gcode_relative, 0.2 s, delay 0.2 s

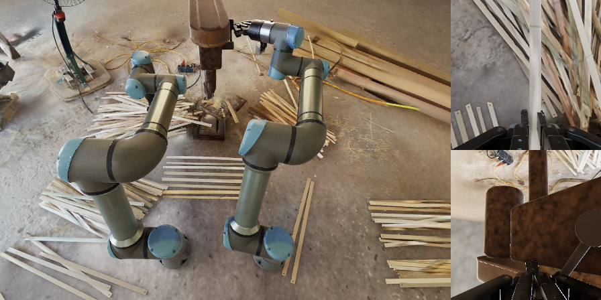R 817 -24 578, 63 75 -21, -76 65 1, 0. L 611 337 235, 0 0 -100, 97 -24 0, 13. Camera -167 9 1072, 55 -2 -83, 1 -100 3

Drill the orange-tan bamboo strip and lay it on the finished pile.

T1 G91 G1 X0.0 Y0.0 Z0.0 A0.0 B0.0 C0.0 S0.0
T2 G91 G1 X-0.1 Y-0.1 Z-0.5 A0.0 B0.0 C7.7 S0.0
